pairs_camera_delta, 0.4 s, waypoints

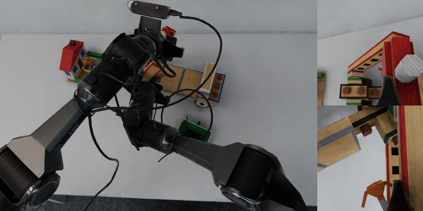R -35 -83 803, 5 -62 78, -88 -40 -26, 31. L 4 -157 696, 26 -32 91, 95 26 -18, 48. Camera 849, -6 -41 -91

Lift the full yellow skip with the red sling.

R: position x=+0 y=+0 z=+0 grip=-31 | L: position x=+4 y=-10 z=+23 rotation rx=+0.5 ry=+0.3 rz=-1.2 grip=+1
